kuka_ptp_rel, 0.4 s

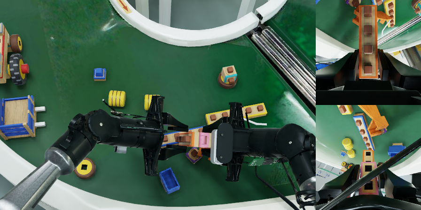R joints 20 104 -81 48 55 -105, 357 -18 140, 17 68 -72, -94 -12 -33, 34. L joints -21 94 -68 -54 45 -76, 343 32 164, 30 -73 -62, 94 9 34, 30. Camera 10 22 1019, 42 9 -90, 20 -98 0

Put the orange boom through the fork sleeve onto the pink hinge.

R: PTP_REL {A1 -0.26, A2 0.00, A3 -0.10, A4 0.13, A5 0.00, A6 0.00}
R: GRIP(51.1)
L: PTP_REL {A1 0.00, A2 0.00, A3 0.01, A4 0.03, A5 0.01, A6 0.30}
L: GRIP(0.0)
